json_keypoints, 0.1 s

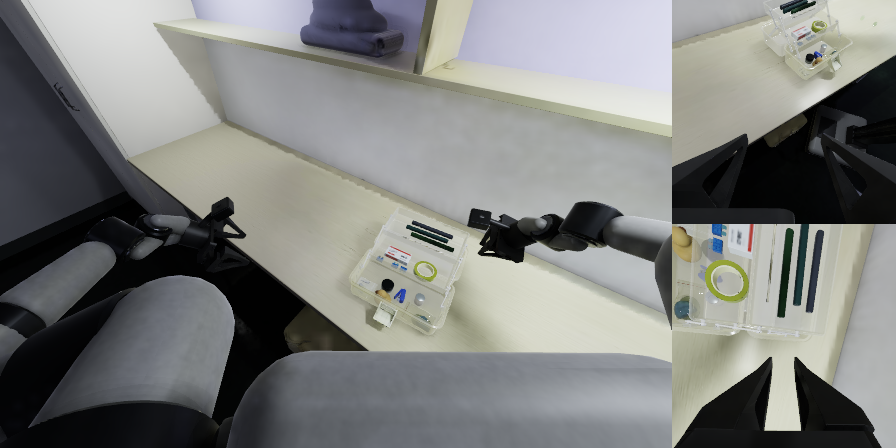R 489 -321 170, 37 22 -90, 88 -41 26, 26. L 462 292 200, 22 -71 -67, -94 -33 4, 90. Base. Camera 62 58 683, 71 1 -71, 1 -100 0
{"right": {"points": [444.4, -347.5, 278.6, 468.4, -311.9, 164.1, 509.0, -330.7, 176.2]}, "left": {"points": [435.8, 376.6, 280.6, 410.4, 273.7, 202.1, 513.7, 309.7, 197.9]}, "base": [0.0, 0.0, 0.000]}

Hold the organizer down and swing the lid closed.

{"right": {"points": [441.6, -358.3, 273.2, 470.2, -317.2, 161.6, 508.7, -341.7, 172.3]}, "left": {"points": [435.9, 376.7, 280.6, 410.4, 273.7, 202.2, 513.7, 309.7, 197.7]}}
